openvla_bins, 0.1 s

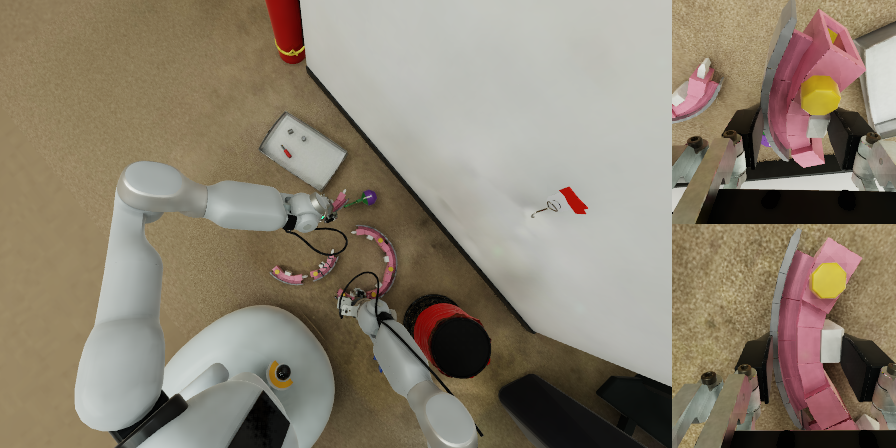R 62 280 1225, -17 5 99, 16 -98 8, 47. L -14 -60 1132, 24 -11 96, -50 -86 3, 47. Camera 1267, 0 -6 -100

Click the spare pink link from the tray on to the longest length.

133 129 128 129 127 119 54 130 138 125 127 127 136 55
